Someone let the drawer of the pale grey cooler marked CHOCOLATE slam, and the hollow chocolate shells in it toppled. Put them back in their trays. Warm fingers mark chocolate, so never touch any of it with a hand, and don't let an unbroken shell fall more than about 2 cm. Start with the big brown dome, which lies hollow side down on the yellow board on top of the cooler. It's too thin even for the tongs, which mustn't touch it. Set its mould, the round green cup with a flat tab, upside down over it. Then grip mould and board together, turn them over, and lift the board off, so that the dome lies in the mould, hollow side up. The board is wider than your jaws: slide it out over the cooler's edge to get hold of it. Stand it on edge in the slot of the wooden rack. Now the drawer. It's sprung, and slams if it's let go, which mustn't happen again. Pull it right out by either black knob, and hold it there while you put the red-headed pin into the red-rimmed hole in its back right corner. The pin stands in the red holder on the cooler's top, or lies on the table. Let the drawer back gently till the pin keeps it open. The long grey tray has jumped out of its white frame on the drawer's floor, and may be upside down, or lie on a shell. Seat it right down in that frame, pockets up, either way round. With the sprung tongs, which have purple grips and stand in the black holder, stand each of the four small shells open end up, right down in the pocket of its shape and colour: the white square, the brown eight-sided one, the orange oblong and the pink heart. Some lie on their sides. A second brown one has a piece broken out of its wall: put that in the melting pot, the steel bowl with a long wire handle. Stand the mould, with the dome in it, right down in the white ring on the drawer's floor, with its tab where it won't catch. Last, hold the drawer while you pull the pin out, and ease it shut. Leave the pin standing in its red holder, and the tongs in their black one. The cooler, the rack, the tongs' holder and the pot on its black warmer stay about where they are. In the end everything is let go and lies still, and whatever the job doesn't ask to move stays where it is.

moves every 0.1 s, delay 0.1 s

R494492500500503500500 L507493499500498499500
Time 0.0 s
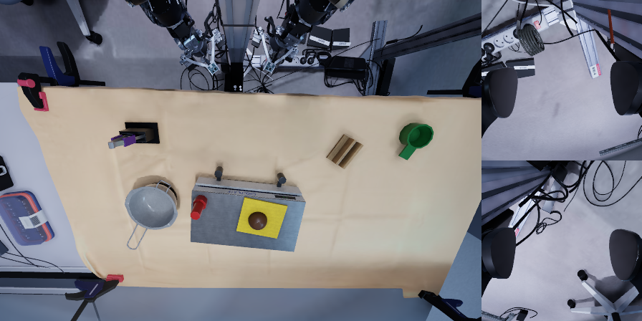C609 R464702281512599489419503442090e457599295 L519703293478597493407481532090e539601295

R488484498499506500500 L514486498499497499500
R474470501497512501500 L530473499498494497500
R464459506498516501500 L544464506500492495500
R457450508498519501500 L551456505499490494500
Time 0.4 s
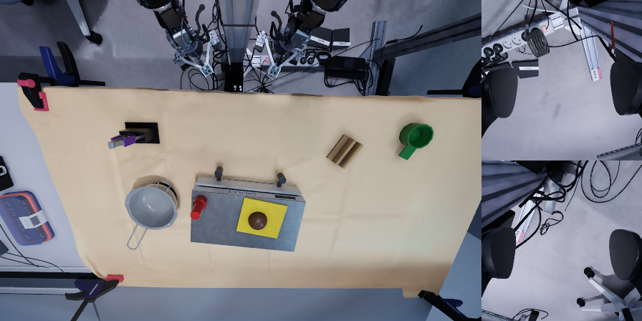C609 R460694280511598486412504453090e452595307 L524695288480597489405484527090e547598306

R455445507498521501500 L555452503499489493500
R455442505496519501500 L555450502499490494500
R457442504495517501500e477465538 L554450501498491494500
R459441503494514501500e477463534 L552448501497492494500
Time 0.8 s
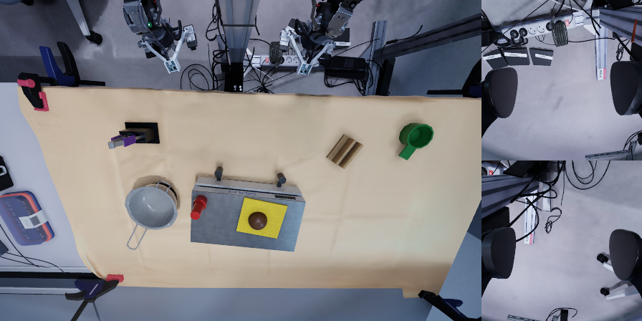C609 R444673281507598480402503480090e445584325 L542677286490598484401492512090e562587320

R460440502492510501500 L548446501496493495500
R463438500490507501500 L545444500494494496500
R465437499489505501500 L543443500493496497500
R468437497488502501500 L539441501491498498500
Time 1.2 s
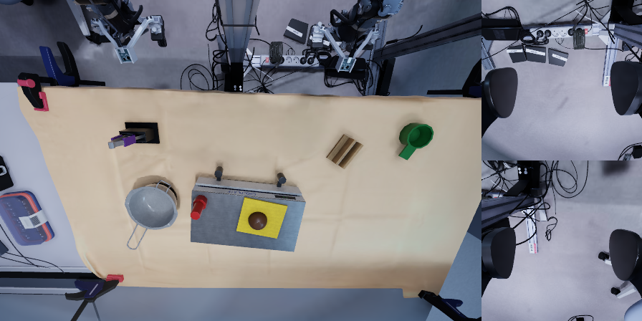C609 R429650281503594467400502496090e438570337 L558656284497597474400498501090e574571329

R469437496486500501500 L536439500489499498500
R474436492485497501500 L532438501489501499500
R477436490484496500500 L530439502489501499500
R494441475481491497500e501481507 L532442495490501499500e466477532
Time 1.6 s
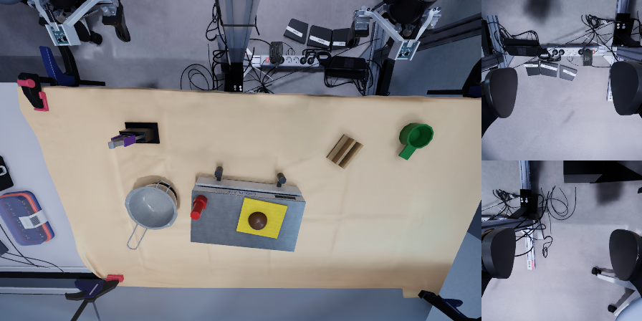C609 R418625277503585447400502496090e433554344 L572633281499590457400499500090e580552336

R507447464480486495500e500497501 L536445489491497499500e465495525
R524459451477483492500 L539460470495494499500
R533470446478480492500 L538473454500496499500
R540476442478478491500 L533488438505500499500e550525450
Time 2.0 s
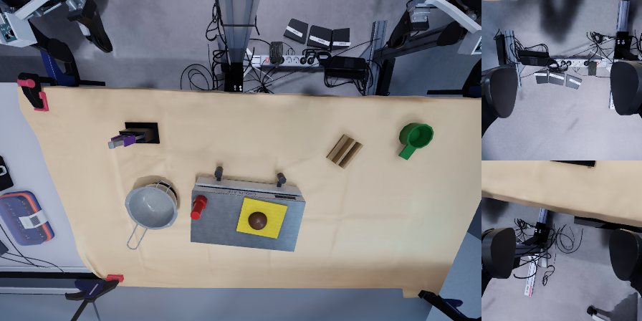C609 R422607264522567429403506476090e431552344 L585615274500587451400498496090e576548340

R543477441478477490500 L533497431507501499500e553529434
R544477441479477491500e460524456 L531499424506501500500
R542477442479477491500e458521448 L531500424508502499500
R541479447480477492500 L530499427509502498500
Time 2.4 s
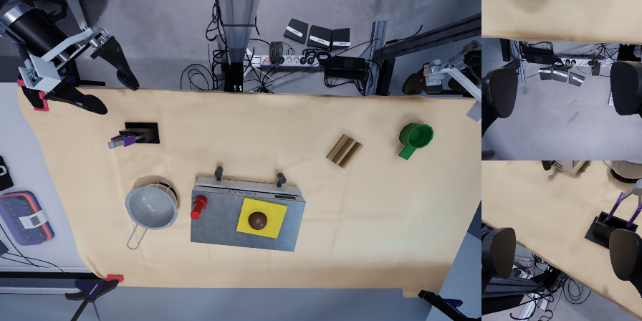C609 R439598242552540425416509447090e421562331 L597616252500593464400497492090e595553317

R538480448481479493500 L531496430508502497500
R532481454483483494500e479520443 L530492439506502496500e507510433
R525482460485486495500e482511447 L532492448508501495500e488551450
R517489473490489498500 L515507461510501500500e480580464
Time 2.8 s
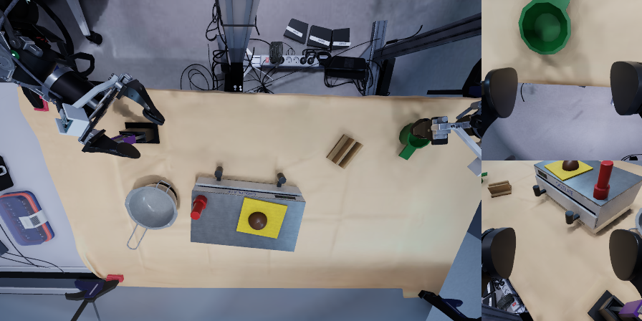C609 R453592225574516434433503426090e412572312 L607613231503595468400501493090e606539289

R512491480492493498500 L511515467512498504500e477592466
R506493489495496499500e493498484 L511511461509498504500e477593468
R503496495e493494492 L512510459509497504500e477593468
L512509458508497504500e477594468
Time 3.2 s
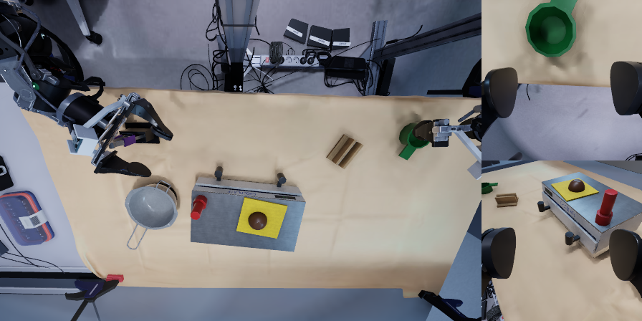C609 R457590218579509440440498420090e409574302 L607614232504596471400503494090e606537287

L512509458508497504500e477594468
L513509459508497503500e477594468
L513509459508497503500e477594468
L513509458508497503500e477594468
L513509458508497503500e477594468
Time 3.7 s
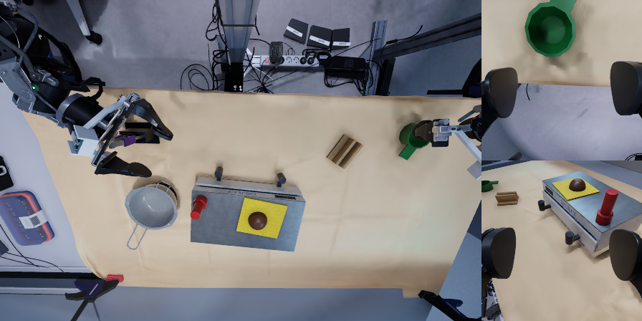C609 R457589218580509440440497420090e408573301 L607614232504596471400502494090e606537287

L512509459508497503500e477594468
L512509459508497503500e477594468
L512510459508497503500e477594468
L512510459509497503500e477594468
L512510459508497503500e477594468
L512510459509497503500e477594468
L512510459508498503500e477594468
L512510459509498503500e477594468
L512510459509497503500e477594468
L512510459508497503500e477594468
L512510459508498503500e477594468
L512510459508498503500e477594468
L512510459508498503500e477594468
L512510459509497503500e477594468
L512510459508497503500e477594468
L512510459508498503500e477594468
L512510459509497503500e477594468
L501500500500500500500e500501501
L505498501e500502503
L509497502500498499500e500505506
L514495502499497498500e499508509
L516495503499496498500e498512511
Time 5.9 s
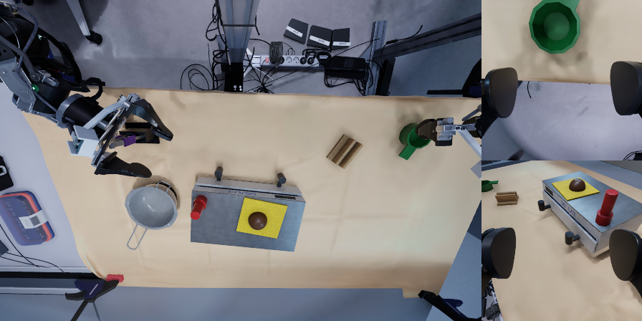C609 R457589218580509440440497420090e408573301 L609614233505596473400503493090e606538288

L516496502498496499500e498516512
L515499502498496500500e497520510
L512501500499496500500e496523508
L508503498499496501500e495526504
